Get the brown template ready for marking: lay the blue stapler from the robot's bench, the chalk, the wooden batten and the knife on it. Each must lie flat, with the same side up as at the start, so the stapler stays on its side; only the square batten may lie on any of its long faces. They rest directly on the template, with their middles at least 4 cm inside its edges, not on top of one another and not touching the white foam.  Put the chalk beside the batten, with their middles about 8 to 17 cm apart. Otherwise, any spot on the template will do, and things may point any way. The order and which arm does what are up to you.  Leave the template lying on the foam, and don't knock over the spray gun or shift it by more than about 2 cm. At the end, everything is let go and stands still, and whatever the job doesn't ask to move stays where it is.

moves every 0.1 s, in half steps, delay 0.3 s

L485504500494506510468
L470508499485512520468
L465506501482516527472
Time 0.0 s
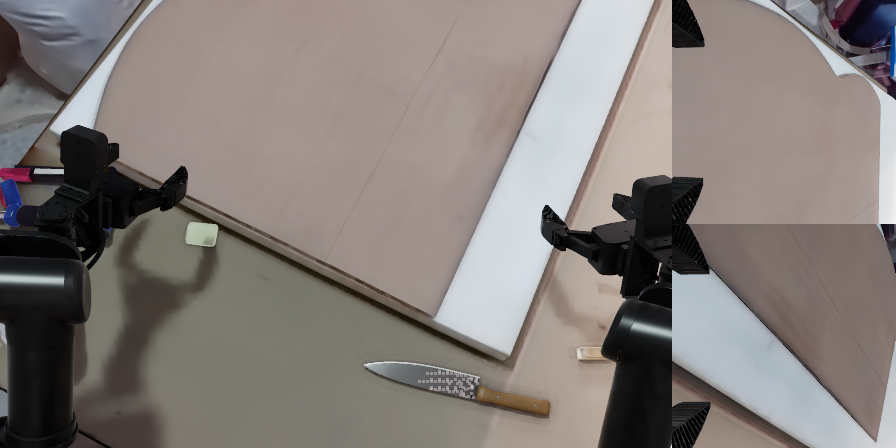C567 R592723353485561578598502518105e581706233 L429717370528557578594502465105e409701247

L476506501482516529484
L478508500482516529500
L478508500482518529500
L474510500482516529500
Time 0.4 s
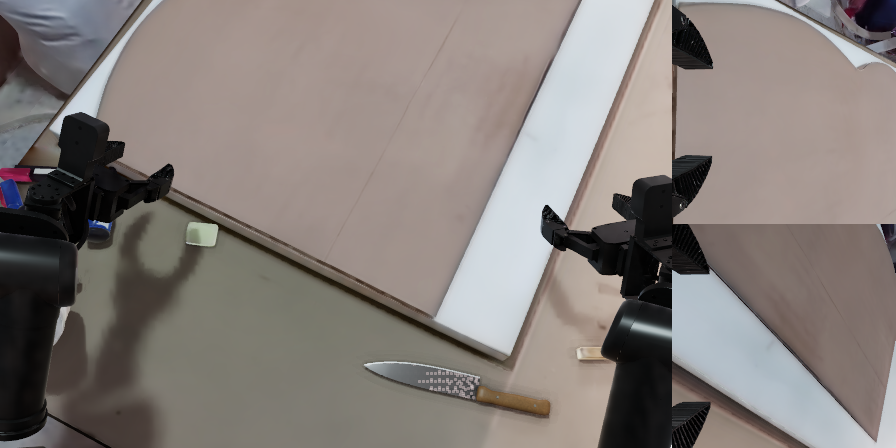C567 R592723353485561578598502518105e581706233 L424719369526568569589511456075e401694251

L474510500482516529500
L472512499482516529500
L470512500482516529500
L468514500482516529500
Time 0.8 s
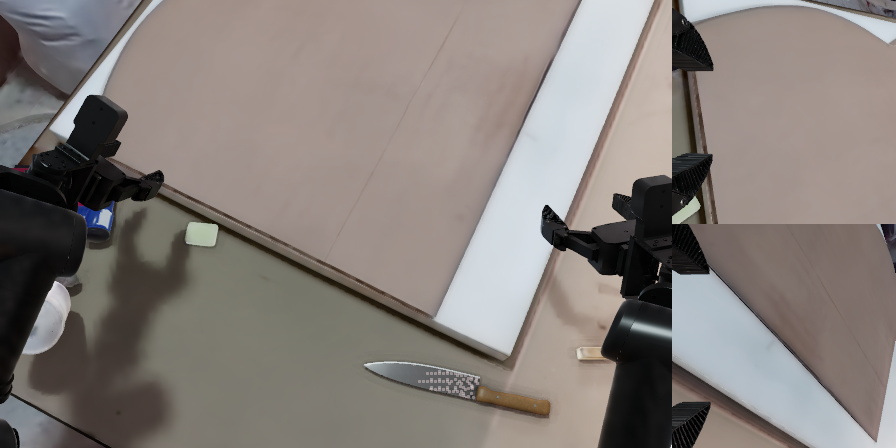C567 R592723353485561578598502518105e581706233 L420721369518581556580521444074e393681259

L464516498482514529500
L461518495482514529500
L459520494480516528500
L457520495480516528500
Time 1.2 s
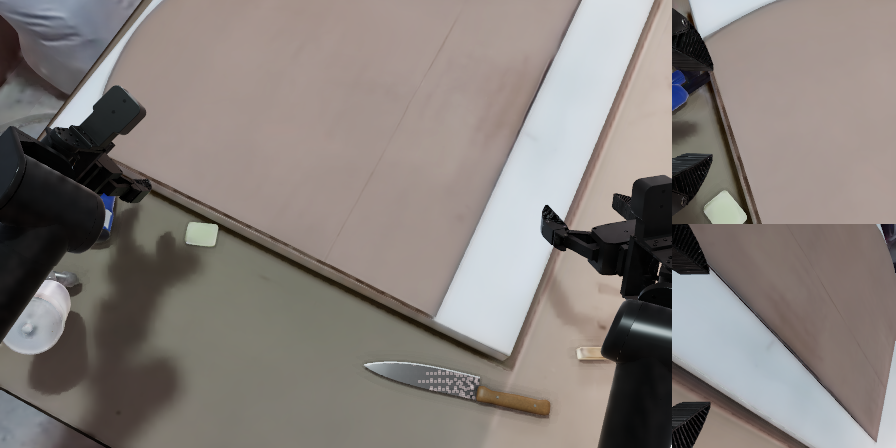C567 R592723353485561578598502518105e581706233 L414725368507590542568527432074e392669266

L458518496480514528500
L466518495480516528500
L467516495480518527500
L468514493479518526500
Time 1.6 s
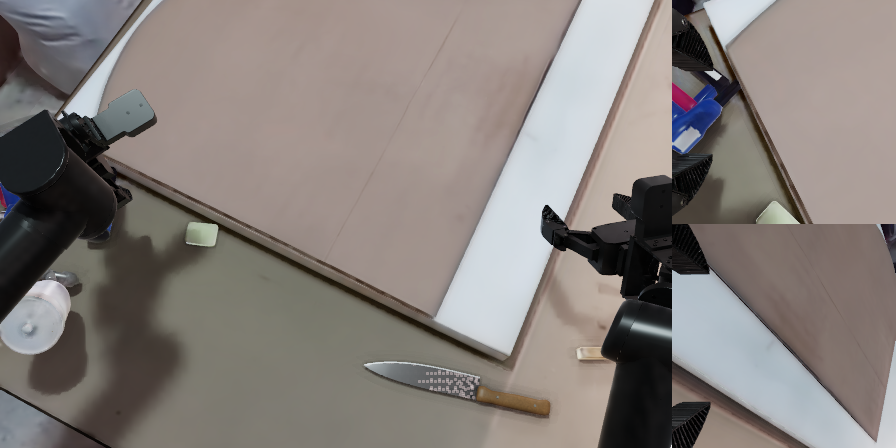C567 R592723353485561578598502518105e581706233 L406729366492596529554528421074e393663272

L470514494479518526500
L472512495479518526500
L472510495479518526500
L474508496479518524500
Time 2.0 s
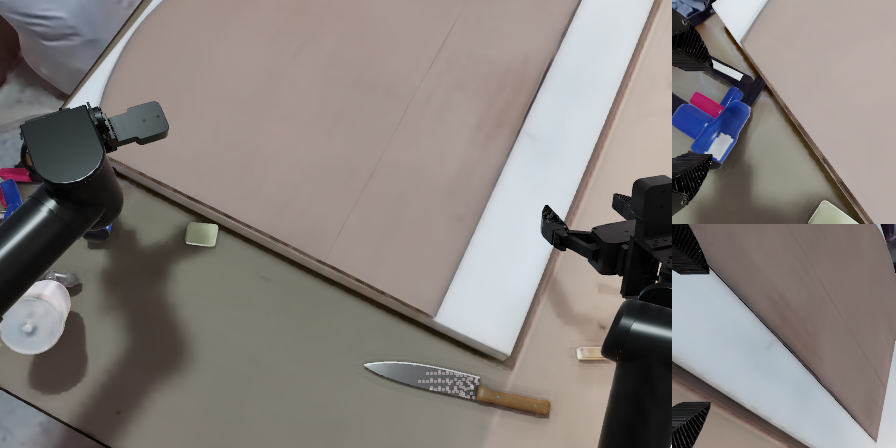C567 R592723353485561578598502518105e581706233 L399733365477596516538524411074e398659277

L474508494479518524500
L474508494480518527500
L476508495480520527500
L488504497488512514500
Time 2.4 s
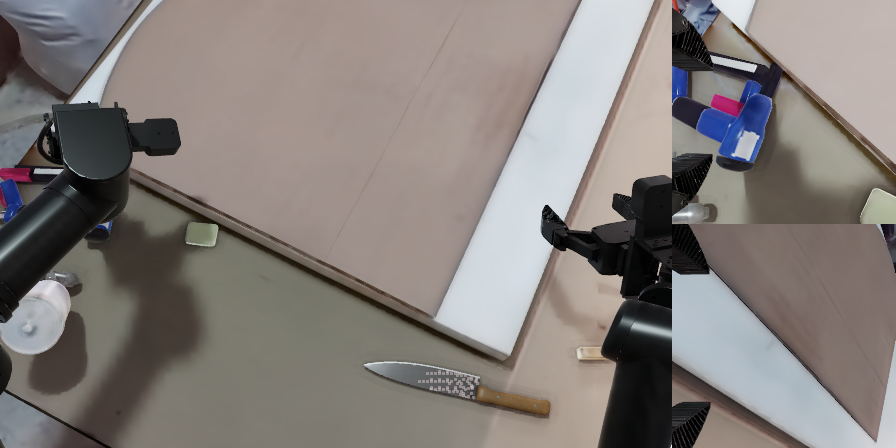C567 R592723353485561578598502518105e581706233 L394735363462592505522515404074e403658281

L487502499493506508500
L486500498495506507500
L486504497494506508500
L486504497493506508500
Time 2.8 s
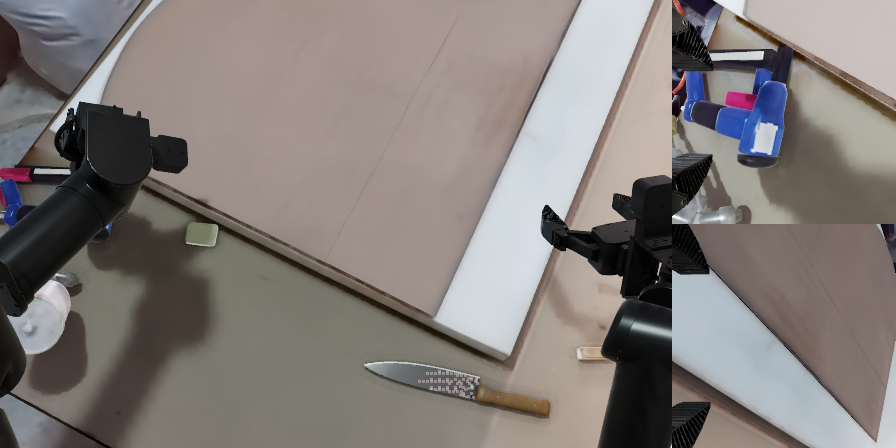C567 R592723353485561578598502518105e581706233 L390736362449586500510506401074e407658283

L486504497493506508500
L486502497495506507500
L492500499496504505500
L496500500e503492503
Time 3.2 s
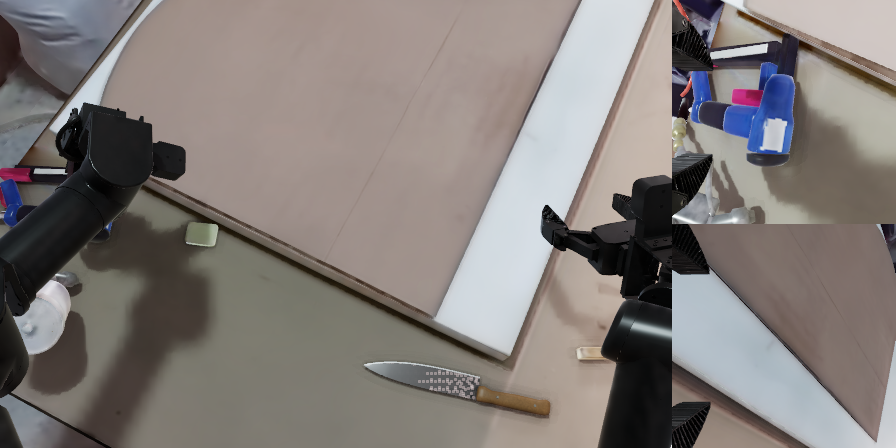C567 R592723353485561578598502518105e581706233 L387737362445584498506502400074e407658283

hold
L499496502
hold
hold
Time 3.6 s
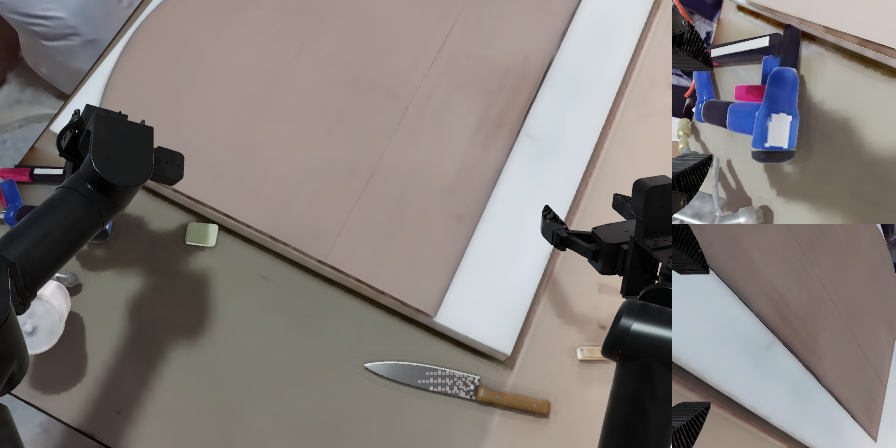C567 R592723353485561578598502518105e581706233 L386738361443582497504499400074e408658284

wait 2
L491524501500504500500
L481548503502510501500
L476562496500508500500
L474560496498504499500
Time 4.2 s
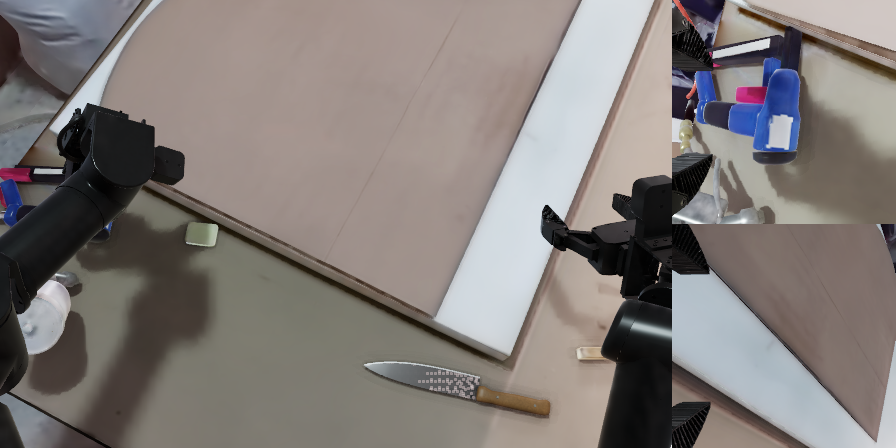C567 R592723353485561578598502518105e581706233 L386737361443582498504500400074e408658284

L475556498
L479554498
L482542497
L486530497
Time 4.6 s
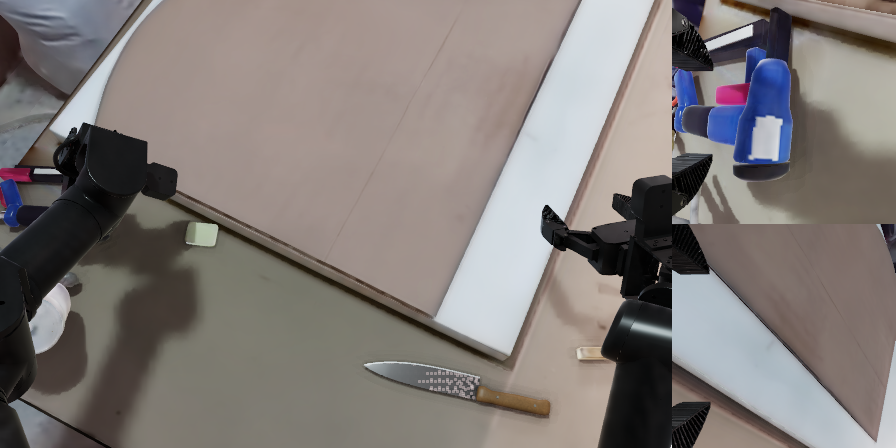C567 R592723353485561578598502518105e581706233 L380749362443582502498501400074e409663283

L496516498500500500472
L503508499500500500472
L504502502500502500478
L504502502500502500486
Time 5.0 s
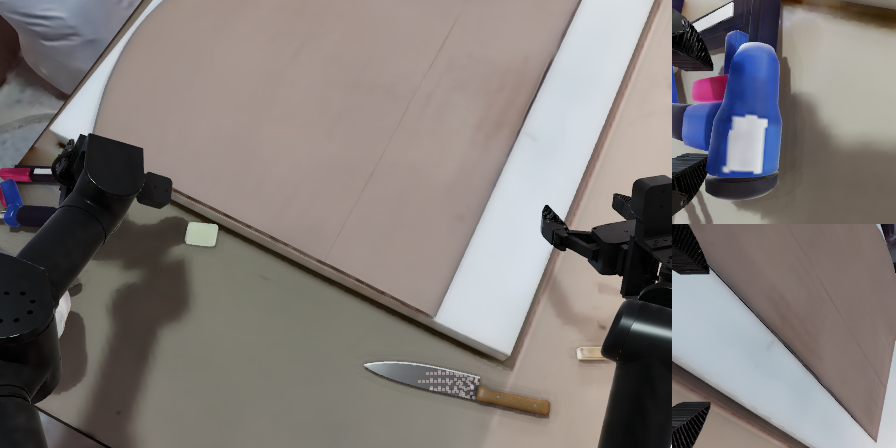C567 R592723353485561578598502518105e581706233 L376756362443582501498500400071e414667284

L504502502500502500486
L504502500500500500486
L504482502
L504460502
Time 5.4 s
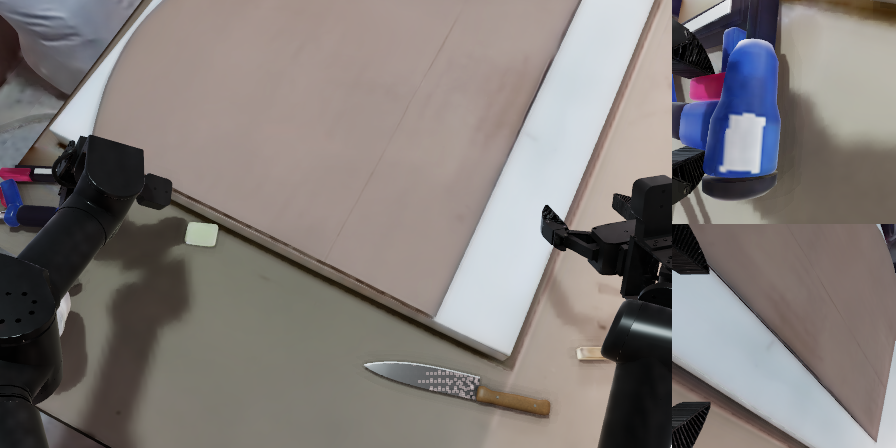C567 R592723353485561578598502518105e581706233 L376756362442582501498500400061e413667283

L498424504
L489396511
L490426513
L495468513
L496490505
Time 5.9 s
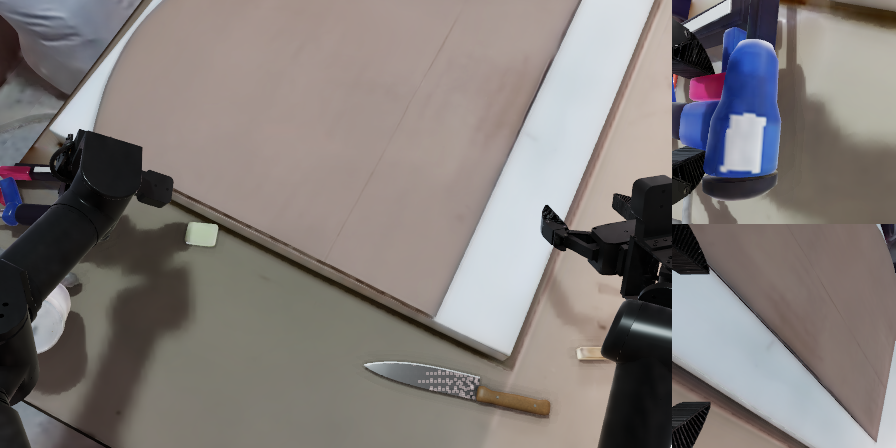C567 R592723353485561578598502518105e581706233 L378748360443582500498498400061e408663282

L494492504
L494492504
L492490503
L492492503
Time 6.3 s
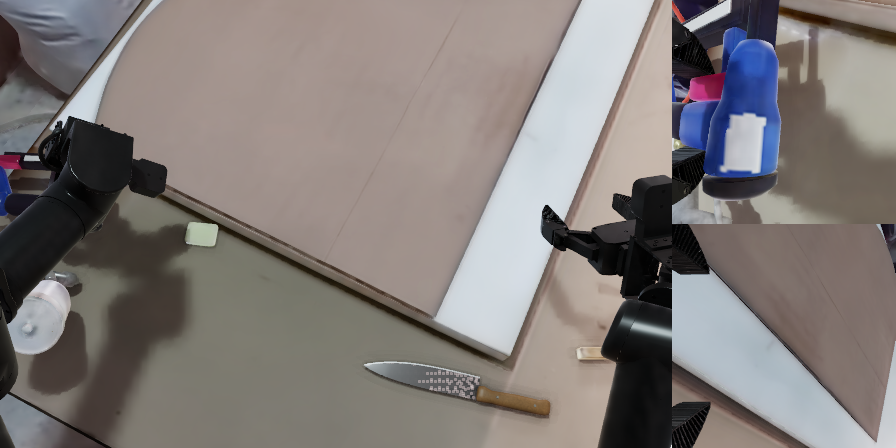C567 R592723353485561578598502518105e581706233 L377743361443582501498499400061e405659282

L494492504
L498496504
hold
hold
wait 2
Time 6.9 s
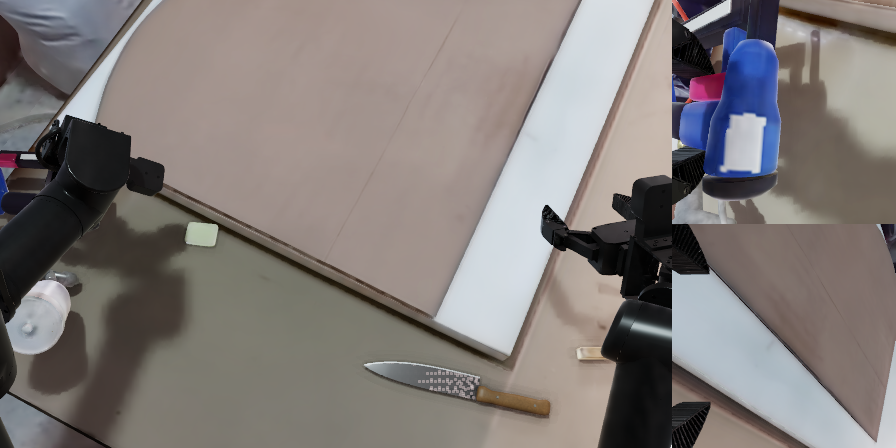C567 R592723353485561578598502518105e581706233 L377742362442582501498500400061e405659282

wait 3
L522488509500508500490
L544478518500514500490
L559476524501520498490
L559480524498524499490
L559486524498526499490
L559488524500524500490
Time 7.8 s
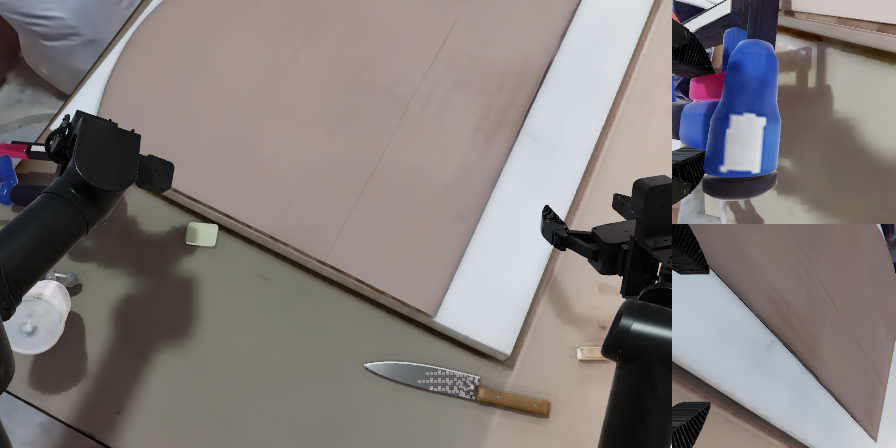C567 R592723353485561578598502518105e581706233 L382739364443582505492501400061e405657282

L564490524500524500490
L566492525500524500490
L563492526500524500490
L563494526500522500490
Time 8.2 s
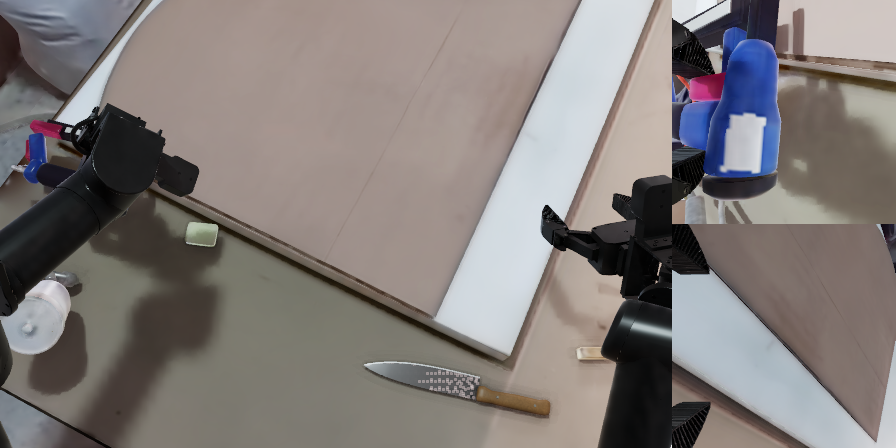C567 R592723353485561578598502518105e581706233 L394736370445582515475500403061e405655283

L565496527500522500490
L565496527500522500490
L561496525500522500490
L558498526500522500490
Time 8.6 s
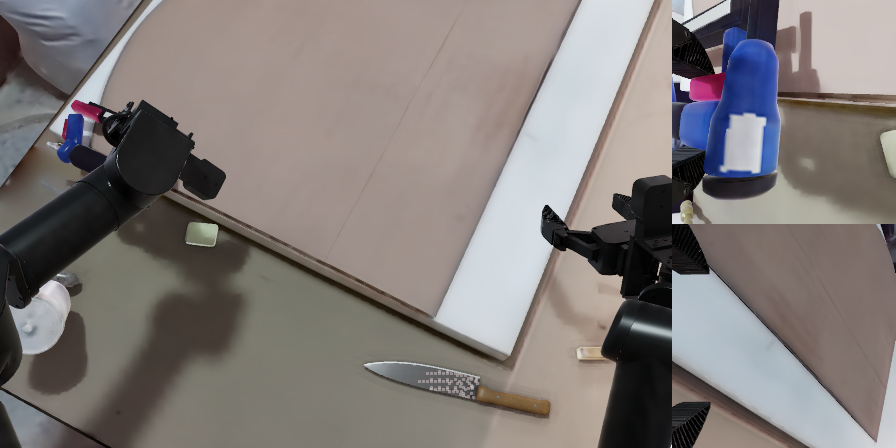C567 R592723353485561578598502518105e581706233 L407734375448582524459500409061e408654285

L561500525500522500490
L561500525500520500490
L561500525500522500490
L562502528499524502490
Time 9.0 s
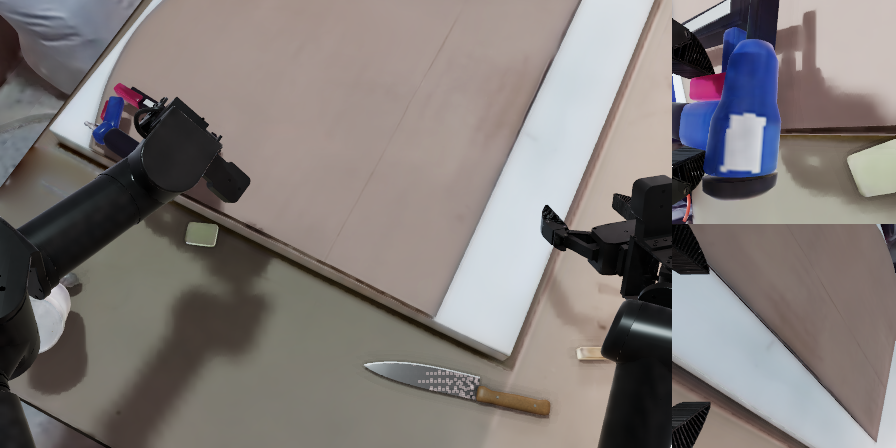C567 R592723353485561578598502518105e581706233 L420734380452582532445501416061e413654287

L561504525499524502490
L561506525500524500490
L559508524500526500490
L551508523500524500490
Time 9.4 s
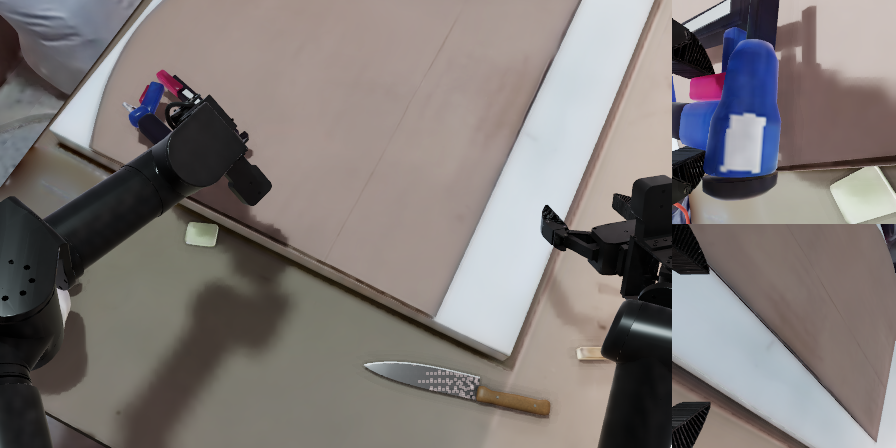C567 R592723353485561578598502518105e581706233 L433734386458582539432500426061e420653290

L533506514500516500490
L523508512500508500490
L521512511
L527516509498504499490
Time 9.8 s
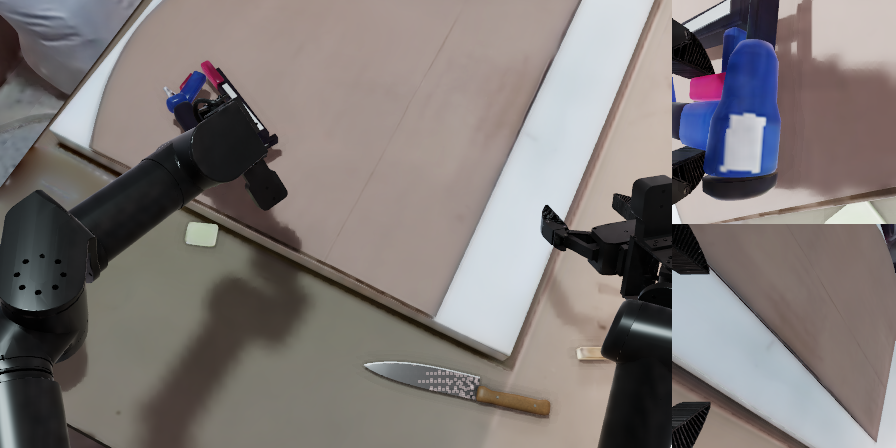C567 R592723353485561578598502518105e581706233 L444736390466582546420500439061e426654292

L523518503
L513512501
L504514500
L502518496
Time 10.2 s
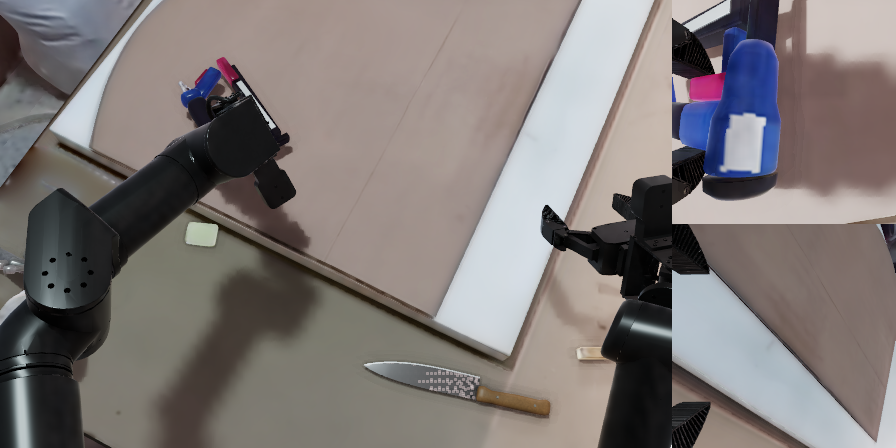C567 R592723353485561578598502518105e581706233 L449737393467582547418500442061e431655292

L500522496
L502516496
L502512496
L501512498
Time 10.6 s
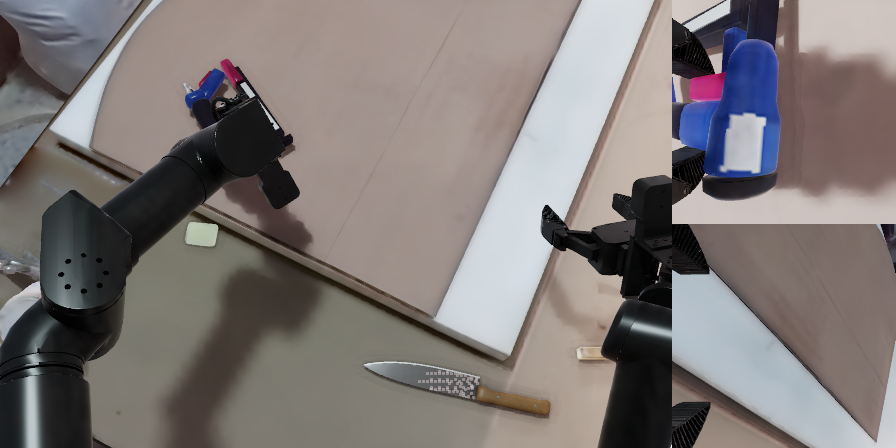C567 R592723353485561578598502518105e581706233 L450740393467582547418500443061e434656292

L501510498500502500514
L502508496500502500514e497512497
L502508494498500499511
L502520486494498498505
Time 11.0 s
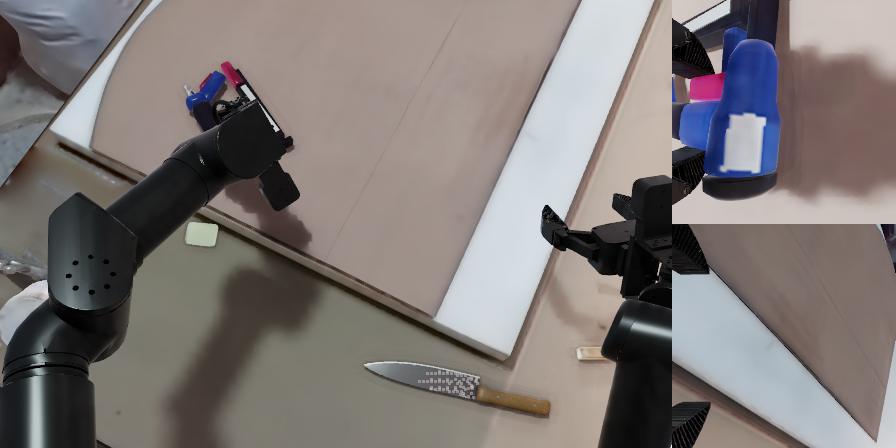C567 R592723353485561578598502518105e581706233 L450741394467582547418500443061e435657292

L501518487
L503518486
L502512490
L500508494
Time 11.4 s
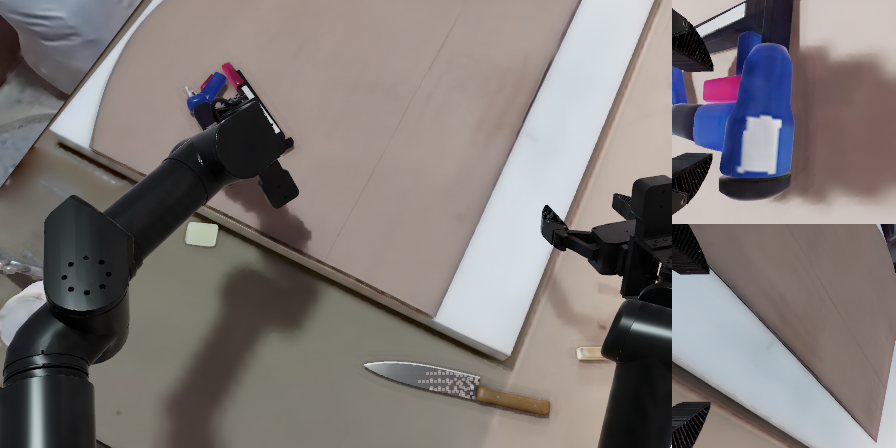C567 R592723353485561578598502518105e581706233 L450740395467581548418501442073e435658292

L496504498
hold
hold
hold
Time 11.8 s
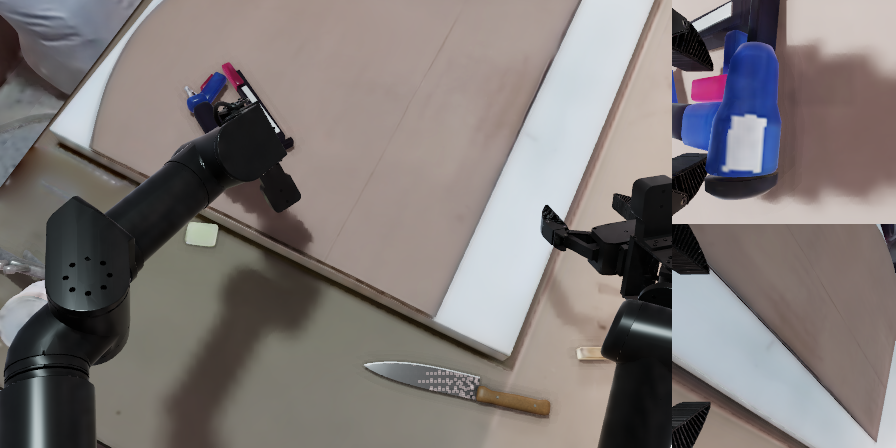C567 R592723353485561578598502518105e581706233 L450742393467582547418500443073e435658292

hold
L507472494
L510446487
L513426490
L513426490
L510432480500502500496
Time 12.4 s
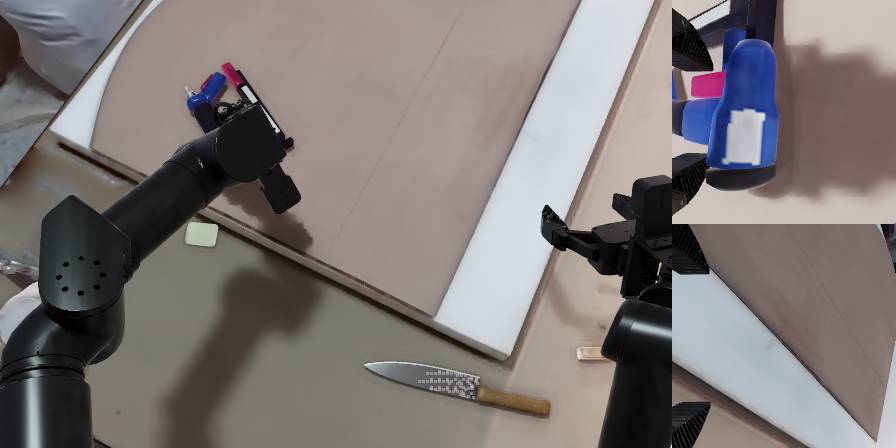C567 R592723353485561578598502518105e581706233 L450740392467582546418499443073e432657292

L505436472500504500500
L497458454496514498500
L494476441491524496500
L486500434486530498500
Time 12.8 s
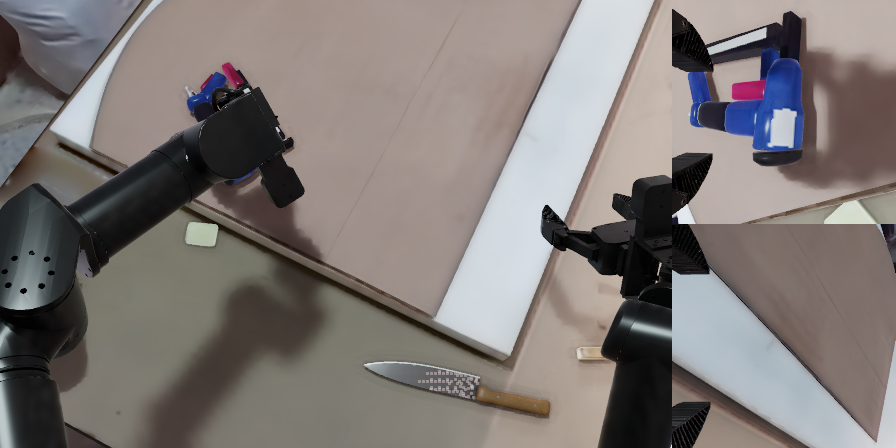C567 R592723353485561578598502518105e581706233 L452728389467582546418499443073e425651292

L486510438486532498500
L483524437484532498500
L478528437484532498500
L485516463490518498500
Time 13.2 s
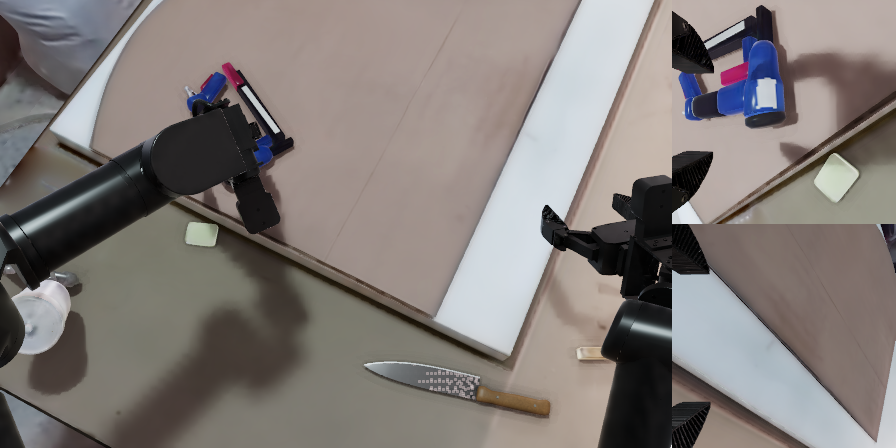C567 R592723353485561578598502518105e581706233 L451723376477586545409497459070e410646287

L483522467490518498500
L485534457486526497500
L476530464489518500500
L480534470490518498500
